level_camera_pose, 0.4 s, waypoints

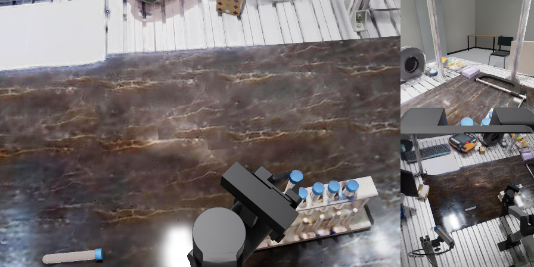R 135 617 279, 68 2 73, 73 4 -68, 15. Camera 805, 0 86 50, 100 0 0
R534654320568502573573504432015

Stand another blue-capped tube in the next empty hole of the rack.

R534660321568503573573503432000
